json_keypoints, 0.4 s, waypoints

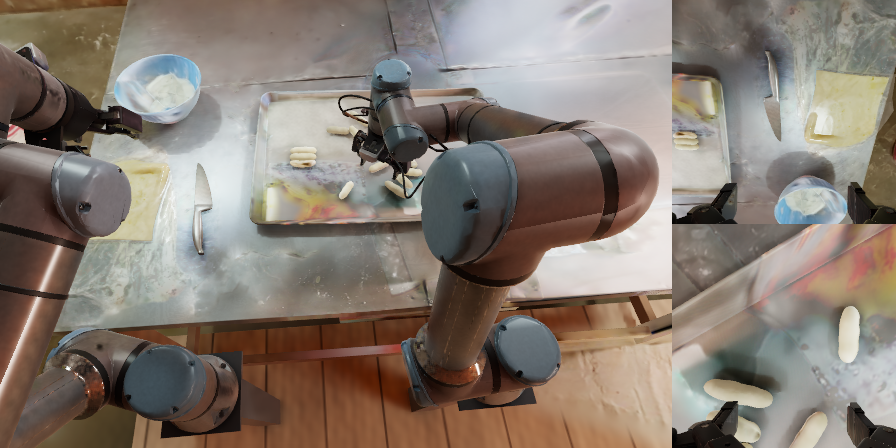R 497 -131 67, 0 0 -100, 56 83 0, 87. L 373 371 405, 46 2 -89, 1 100 3, 87. Camera -108 19 927, 47 -3 -88, -8 -100 -1
{"right": {"points": [496.9, -130.8, 186.6, 467.0, -175.5, 66.7, 527.1, -87.1, 66.4]}, "left": {"points": [318.6, 368.1, 511.7, 374.0, 424.3, 406.6, 372.7, 317.0, 403.3]}}

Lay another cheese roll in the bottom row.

{"right": {"points": [465.7, -177.5, 178.3, 427.4, -215.2, 58.2, 505.2, -141.1, 58.3]}}
